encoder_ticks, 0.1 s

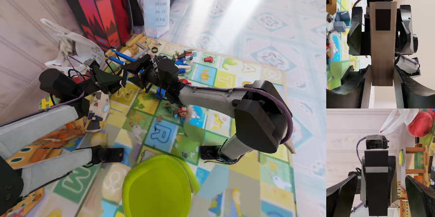R joints 45 113 70 42 -14 90, 353 149 239, 51 86 -2, -2 -2 -100, 71. L joints 6 81 32 51 66 -90, 311 174 243, 50 -87 1, -2 0 100, 30. Camera 62 7 571, 34 -3 -94, -2 -100 2
2561,3335,2845,2524,1886,3069,71,2120,2971,2410,2623,2802,1020,30

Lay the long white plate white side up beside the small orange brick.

2553,3297,2793,2539,1878,3068,87,2126,2958,2433,2503,2818,1105,0
